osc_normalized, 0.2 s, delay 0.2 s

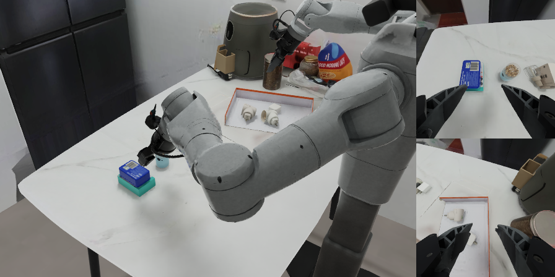R 483 -376 166, 47 17 -87, 34 -94 0, 52. L 521 255 106, 53 -3 -85, -6 -100 -1, 71. Camera -123 860 817, 48 -65 -59, -80 -59 0

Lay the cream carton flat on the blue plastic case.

[0.000, 0.000, 0.000, 0.000, 0.000, 0.000, -0.35, -0.071, -0.335, -0.001, -0.007, 0.020, -0.018, -0.32]
